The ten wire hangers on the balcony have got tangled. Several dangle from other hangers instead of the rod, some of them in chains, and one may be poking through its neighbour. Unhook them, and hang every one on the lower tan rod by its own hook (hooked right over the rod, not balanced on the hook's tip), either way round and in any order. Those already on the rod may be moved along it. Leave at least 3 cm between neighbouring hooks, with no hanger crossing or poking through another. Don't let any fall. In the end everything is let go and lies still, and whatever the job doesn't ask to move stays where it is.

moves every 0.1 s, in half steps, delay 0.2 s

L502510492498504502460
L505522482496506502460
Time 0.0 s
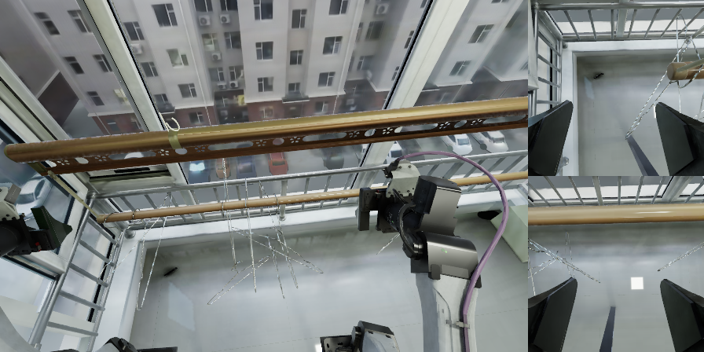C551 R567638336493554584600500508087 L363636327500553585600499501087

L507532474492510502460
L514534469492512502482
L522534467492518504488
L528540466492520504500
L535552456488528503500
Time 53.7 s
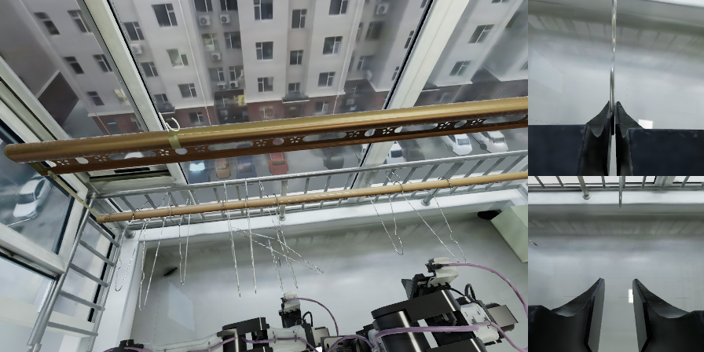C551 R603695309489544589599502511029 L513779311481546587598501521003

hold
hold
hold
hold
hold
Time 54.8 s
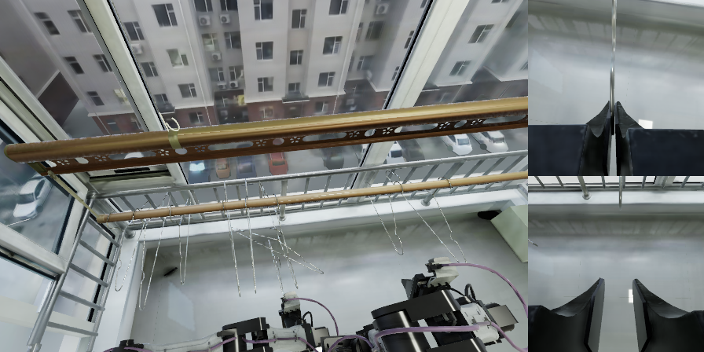C551 R603695309489544589599502511029 L513779311481546587598501521003

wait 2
L488504491
L479506483
L465504474498500498498
L478488467499500490498
L488468463499500482498
L496458462498498474498
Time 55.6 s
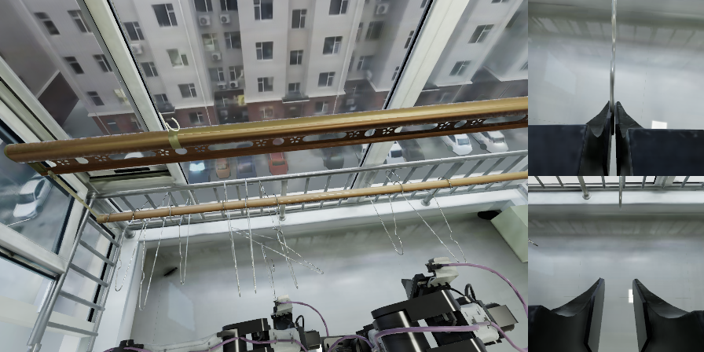C551 R603695309489544589599502511029 L499785307476545586597512520003

L486450461498500474498
L474450460498500474498
L462446460498500474498
L460444460498502474498
L456434461498502472498
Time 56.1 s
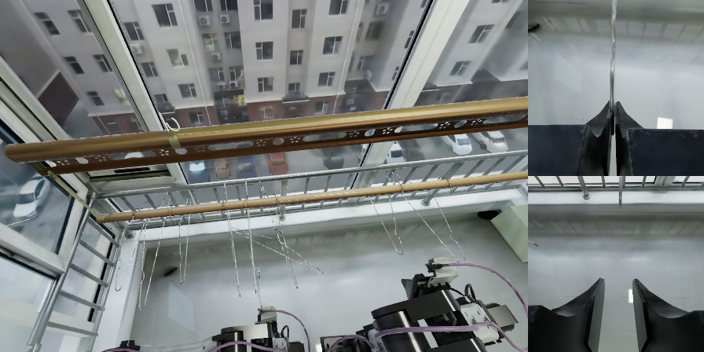C551 R603695309489544589599502511029 L485779300479547586598511519003

L456428461498502472498
L452418463496504472498
L450414463496504472498
L454402465494504472498
L458394466492504473498
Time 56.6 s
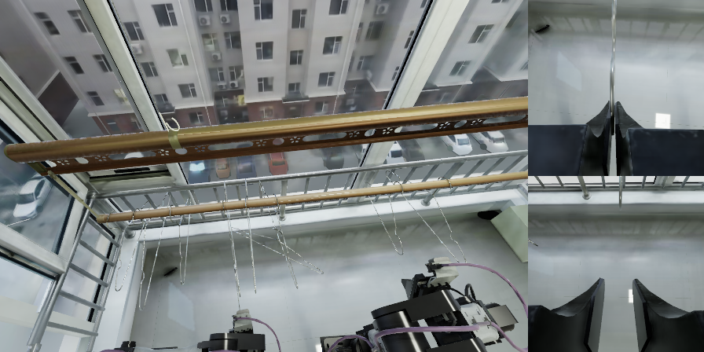C551 R603695309489544589599502511029 L466765293484549586599506515003

L482378471491502477498
L497368476493502482498
L507362482495500490498
L493356488496498502498
L472354496497498514498
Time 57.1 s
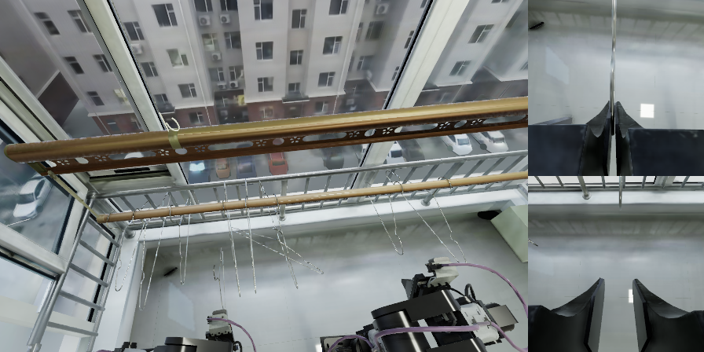C551 R603696309489544589599502511029 L461741288494553584599493511003

L456352503501496522498
L453350507507500524498
L457348514511502525498
L465344520515504519498
L466336528519504515498
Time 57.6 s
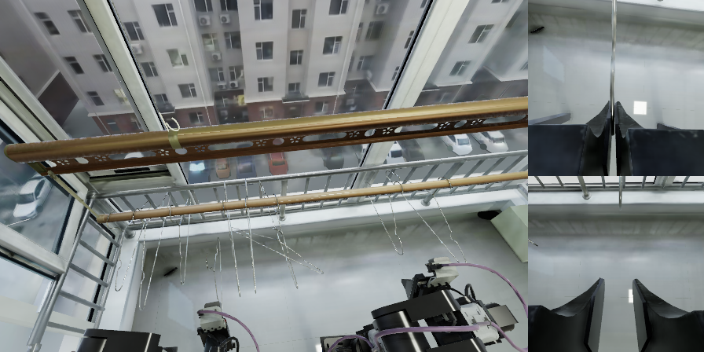C551 R603696309489544589599502511029 L460714288493554584599494512003

L463346544515506515498
L463360558511506515498
L456392564507506516498
L459418558503508518498
L471446548503510518498
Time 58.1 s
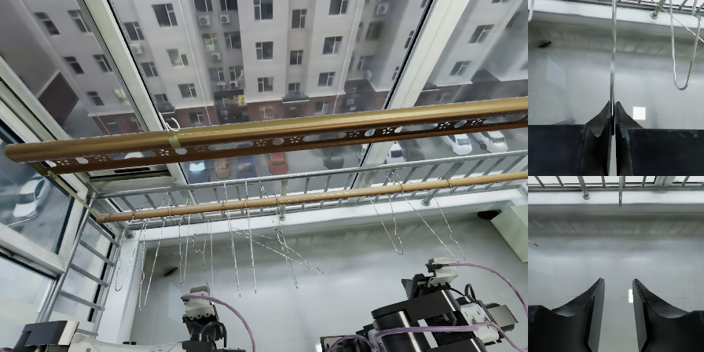C551 R603696309489544589599502511029 L456690295493551586599493512003

L486464541503508512498
L498478536506508506498
L502484534506506502498
L502484534506506500498
L506482534504504496498
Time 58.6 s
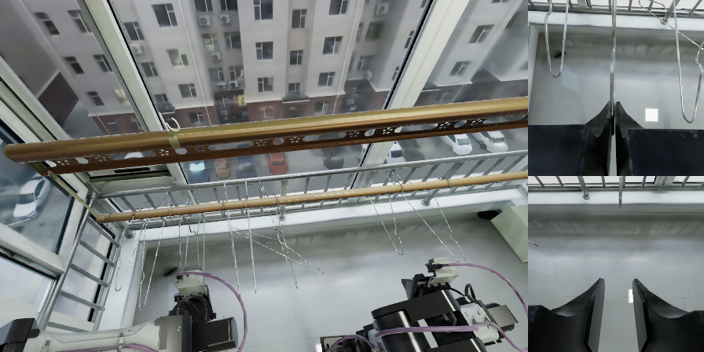C551 R603696309489544589599502511029 L451685302491551586600502510003

L508486533504504494498
L508490531504504494498
L508496527502504494498
L511496525502504492498
L515496523503504490498
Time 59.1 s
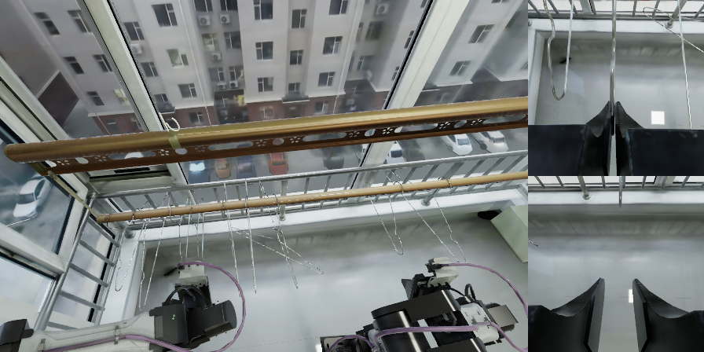C551 R603696309489544589599502511029 L449685308489550586599505509003

L515498523503504490498
L515500521503504488498
L515502521503504488498
L517504521503504488498
L519502523503504488498
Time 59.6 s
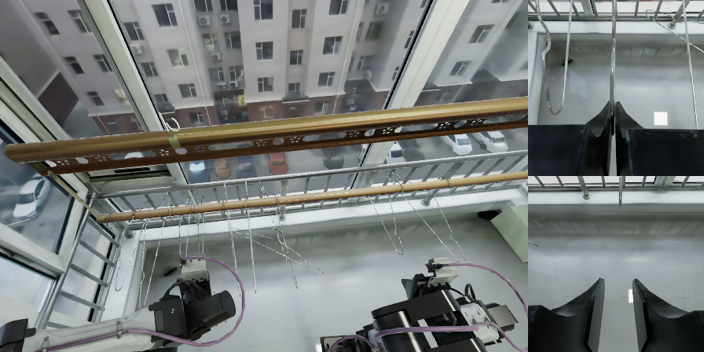C551 R603696309489544589599502511029 L448688311489550586599507509003

L519504521503502488498
L519510519503502488498
L519514517503504488498
L517520517503504490498
L517512513503504490498
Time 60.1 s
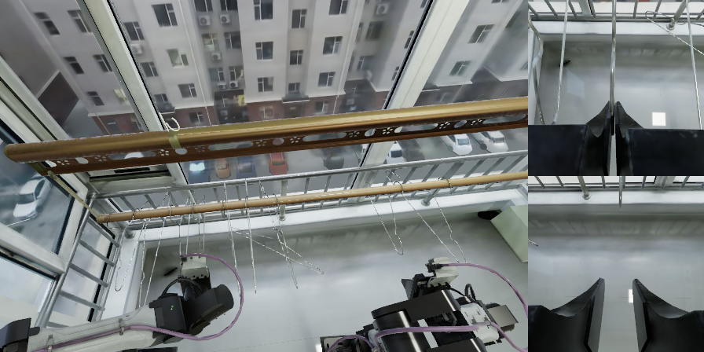C551 R603696309489544589599502511029 L448691314490550586599505509003

L521502511503502490498
L518500505500502492498
L516498505500502494498
L514498503500502494498
L514498503500502494498
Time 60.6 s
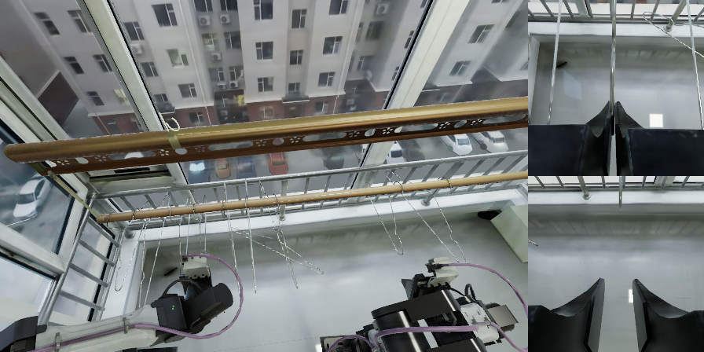C551 R603696309489544589599502511029 L449693315491549587600503509003

L512498503
L510498503
L508498502
L504498502
hold
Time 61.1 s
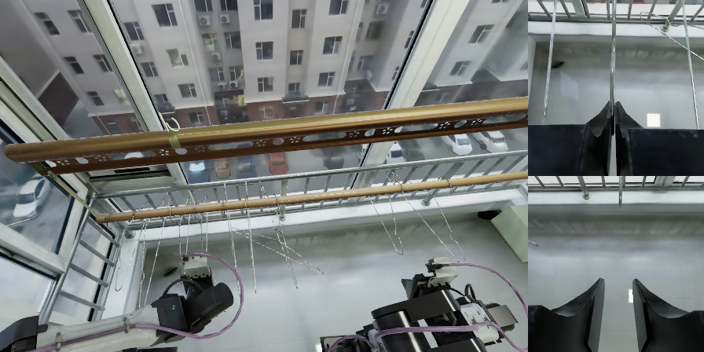C551 R603696309489544589599502511029 L450693315493549587600501508003

hold
hold
hold
L500498500500500500528
L500498500500500500528
L500500500500500500521
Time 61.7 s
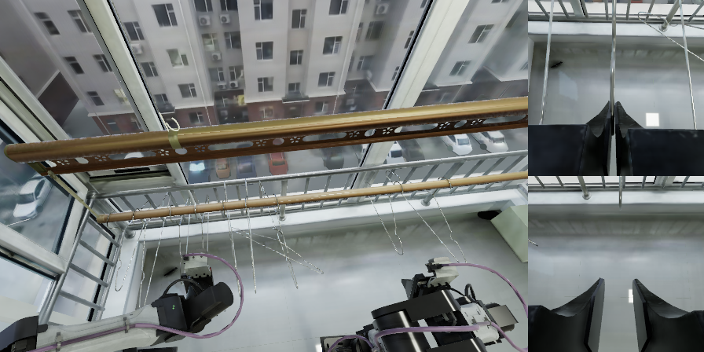C551 R603696309489544589599502511029 L450693316493549587600501507008

hold
hold
hold
hold
R478504505496494498540 L501494490
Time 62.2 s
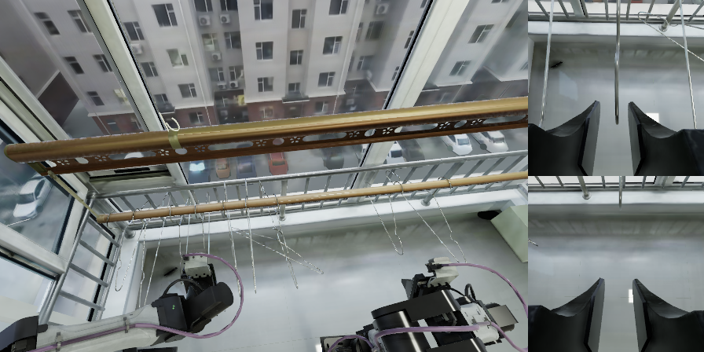C551 R603696309489544589599502511029 L450693316493549587600501507029

R455508507492486498540 L503488480
R421514509486476495526 L502478466
R397522510480468493500 L503468456
R385528509476462495500 L501460454
R387534509474460496500 L493458455504492498500
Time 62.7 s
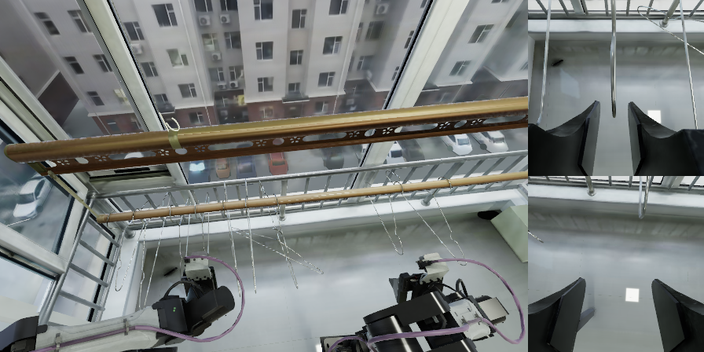C551 R594696312481548586597498523070 L452693312495551586600502505029

R397538512474462498500 L484456457506490500500
R407540515474462496500 L480458457508490502500
R421542521478464493500 L479490453508492502500
R434542532483464487500 L479522449508492504500
R440550539487464485500 L476548459508492506500
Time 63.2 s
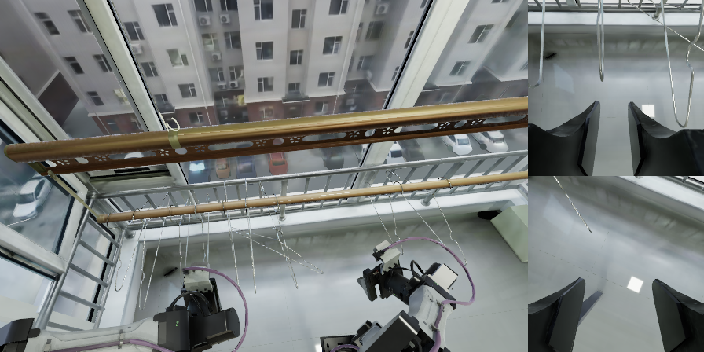C551 R570702316454558567583502555070 L455687302498552585600498504029

R441556545489464485500 L474558468510490507500
R439564551493464486500 L471536488510490505500
R439566557497464484500 L474514498510492505500
R436570564503466484500 L478496505510496503500
R436570572509468482500 L478494505510498507500
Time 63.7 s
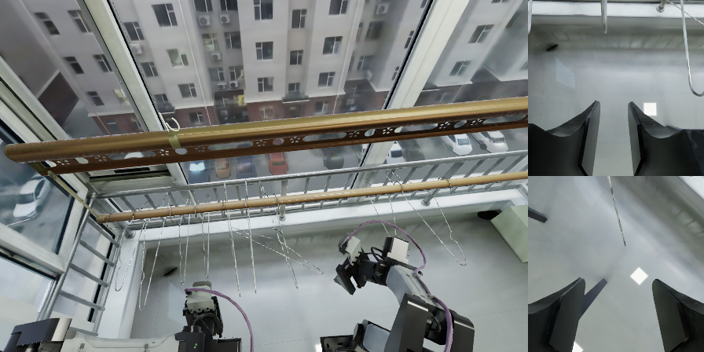C551 R552713321438567541560508579070 L455697295495553585600498507029

R447558577513476485500 L476494505510498509500
R459542580519484487500 L478492505510500509500
R484518571521494489500 L478494505510500509500
R499504556518500493500 L484496503506500508500
R508496543514504495500 L490496501504500504500
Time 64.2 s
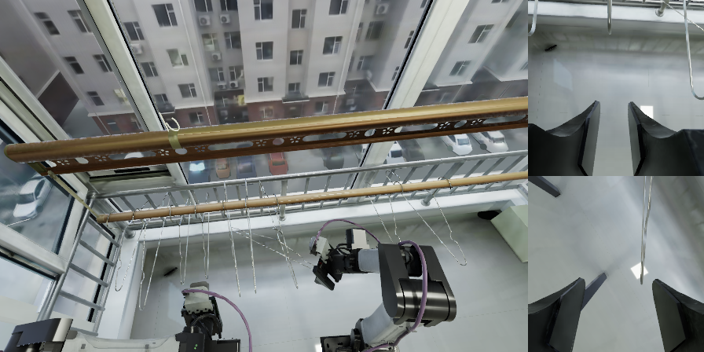C551 R538727326434571525542508590070 L453696295493550586600498508029

R508496535512504495500 L496498502
R506498528508504494500
R506498526508504494500
R505498520506504496500
R503498514
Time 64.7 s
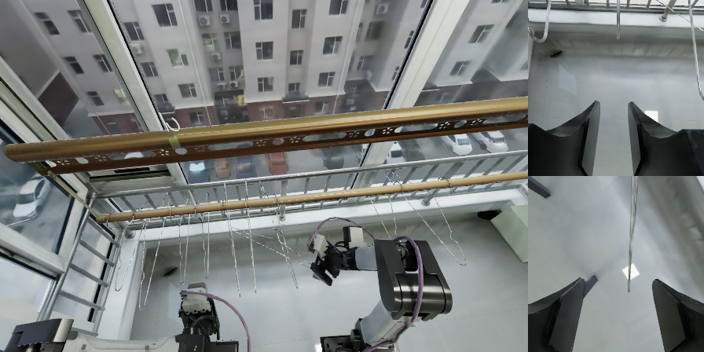C551 R539726330435571529544503590070 L452696296492549587600500509029

R500500506
hold
hold
hold
hold
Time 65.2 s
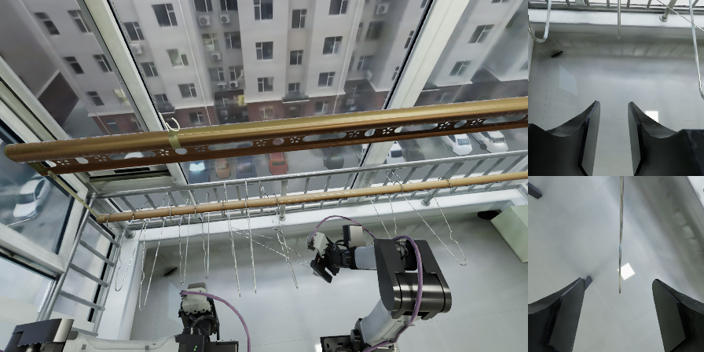C551 R539726332437571531545501589070 L452696296492548587600500509029

hold
R492510502
R484520507
R475532513
R473536518
R470536528
R468534534508502500500
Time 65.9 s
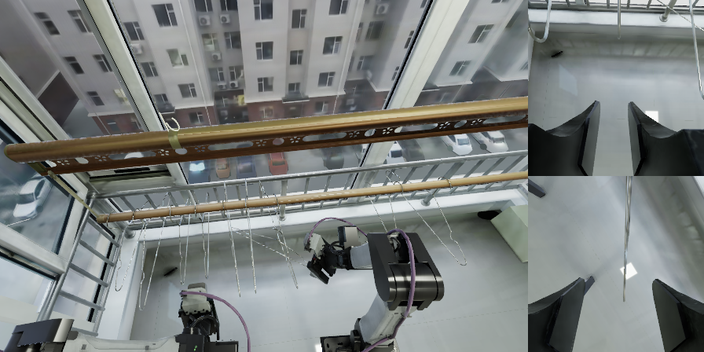C551 R536731332436572528543504590070 L452696296492548587600500509029

R472528536508502500500
R474524535508504500500
R484514529508504500500
R491508521508504500500
R497502514506504500460
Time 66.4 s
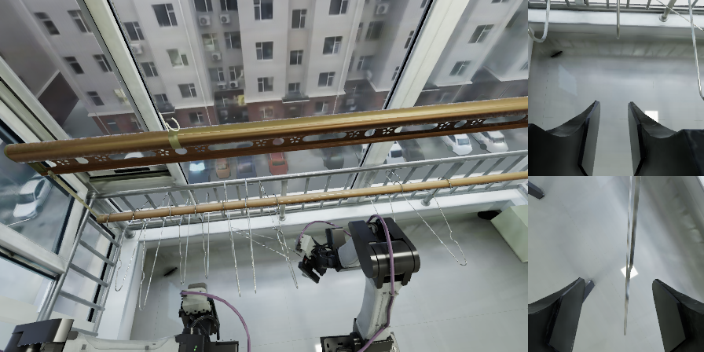C551 R530738335436571528543503590070 L452696296493549587600500508029

R499500510504502500460
R500500504502502498460
R500500502500500498468
R502500502500500500475
R502500502500500500494
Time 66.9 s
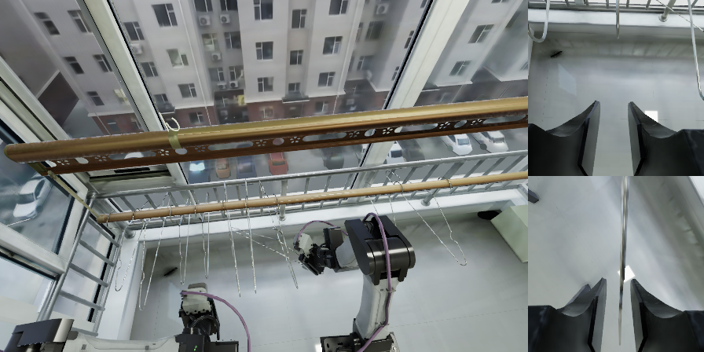C551 R529738337436571530544501590006 L452696296493549587600500508029

hold
hold
hold
R502488498
R502474498
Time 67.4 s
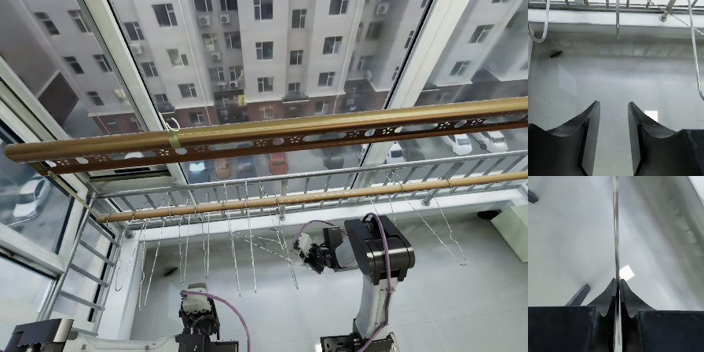C551 R529738337437571531544501590003 L452696296493549587600500508029

R502460496
R504446494
R510442495
R517448489
R527460480
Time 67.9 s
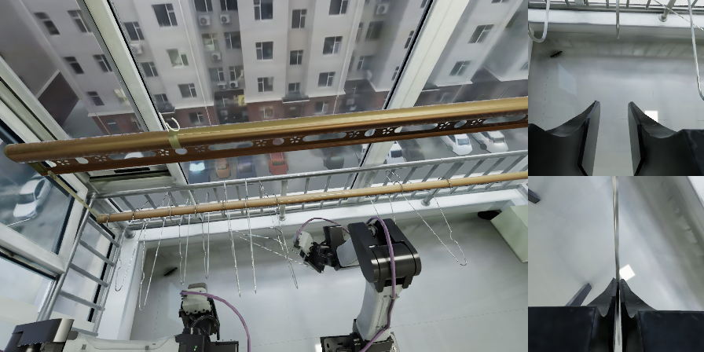C551 R530733337437571531544500590003 L452696296493549587600500508029

R534468472
R534476468
R528484466498494504498
R518490461498492506498
R508492462498492506498
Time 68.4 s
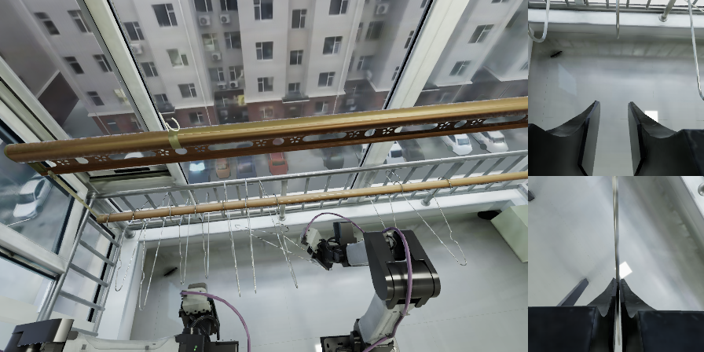C551 R537728337439572534547499588003 L452696296493549587600500508029

R504492464498492506498
R502490468500492506498
R504490470500494508498
R506490468498494508498
R506488468498494508498
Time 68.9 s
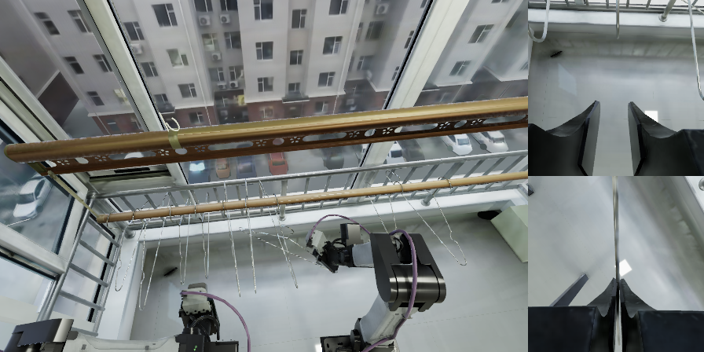C551 R541728335440573533546499589003 L452696296493549587600500508029

R500488472500492508498
R493488476500492508498
R489488475500494508498
R487490475498494508498
R487490477498496508498
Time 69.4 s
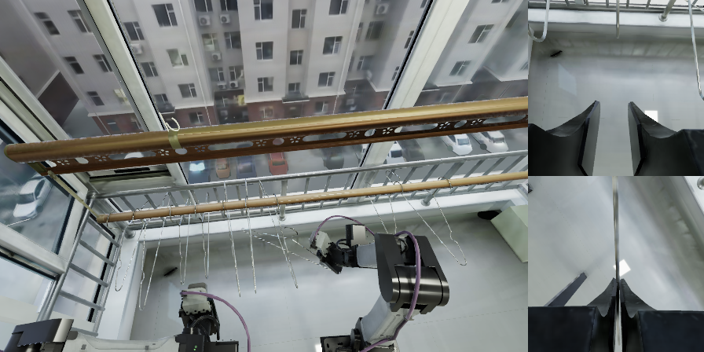C551 R543728334439572533546498589003 L452696295493549587600500508029

R489490477498496508498
R491490481498496506498
R493494488
R496498494
R498500496
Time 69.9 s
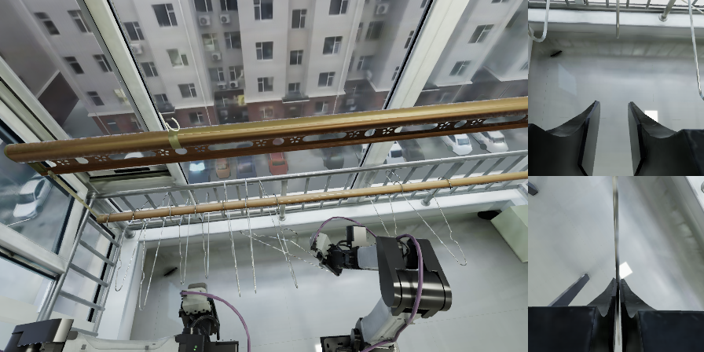C551 R542727332437571531544500590003 L452696295493549587600500508029

hold
hold
hold
hold
hold
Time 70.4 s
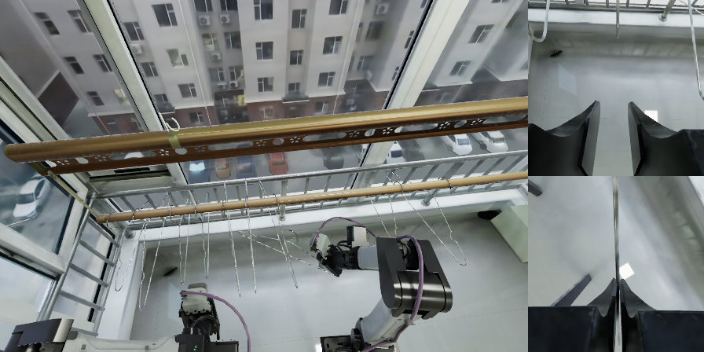C551 R542727331436571530544501590003 L452696295493549587600500508029

R518498495500508498498
R535494488500516498498
R559482477500530498498
R574472472498538496498
R578462464498544498498
R579456458496548498498
R573456450494550500498
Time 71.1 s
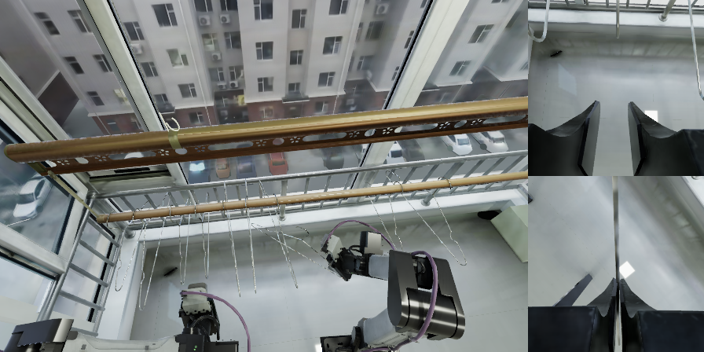C551 R553721328444570544560497580003 L452696295493549587600500508029

R567456444492550502498
R562456439490552505498
R556454437488552507498
R548448437487552509498
R542442440489550511498
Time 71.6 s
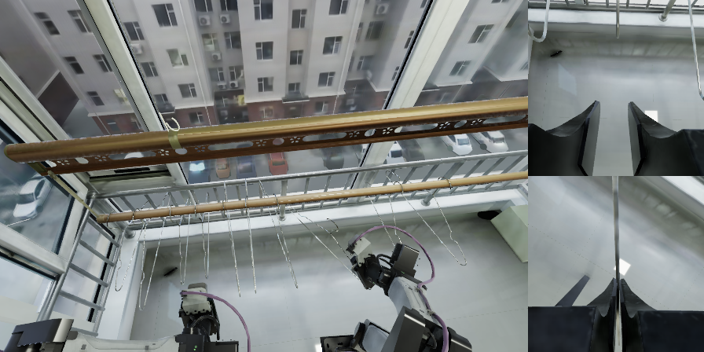C551 R570709320464568564583492555003 L452696295493549587600500508029

R537420452491552510498
R534400464493552510498
R523392481491550510498
R519396489487550509498
R510424505483542509498
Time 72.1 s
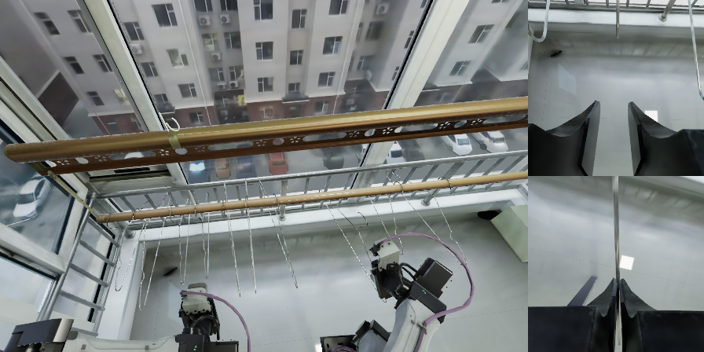C551 R578692313484566573596494527003 L452696295493549587600500508029

R507446518486536507498
R508472533488528505498
R518484543490524501498
R525488554496522498498
R532484562502518492498
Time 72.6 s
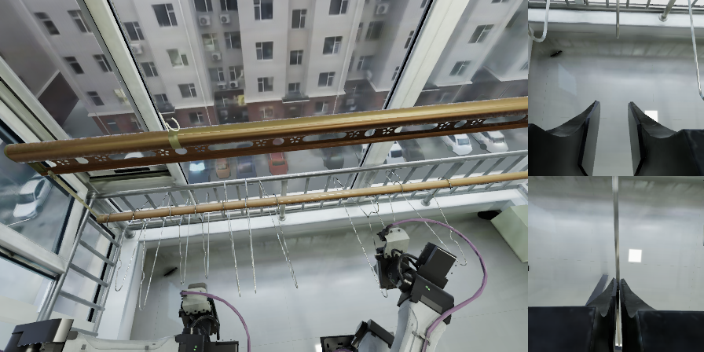C551 R575684315487571569599503515003 L452696295493549587600500508029

R536482568509518486498
R536482570513516487498
R536486568515514485498
R536494562515514485498
R533504556511512487498
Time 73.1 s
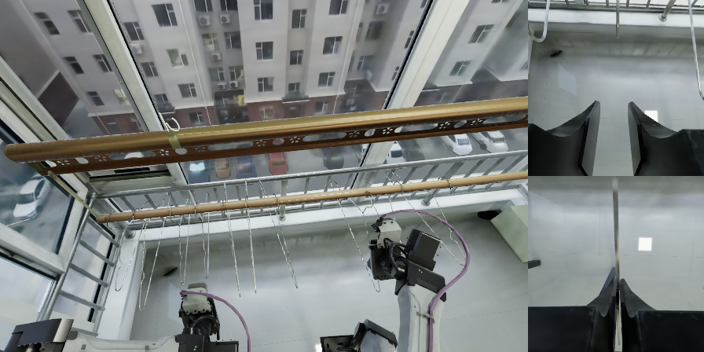C551 R575687321488574566599505513003 L452696295493549587600500508029

R529514552509512488498
R525520546507512490498
R526526538507512490498
R526518530507512490498
R525508523505512490498
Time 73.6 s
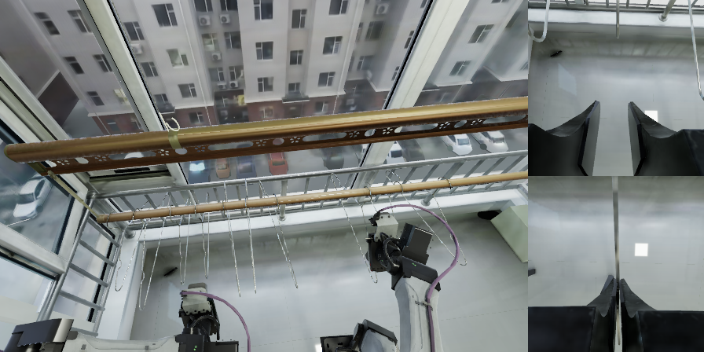C551 R575691327489572568599504512003 L452696295493549587600500508029

R523504517502512492498
R523502517502512492498
R523502517502510492498
R523502515502510492498
R519500513502510492498
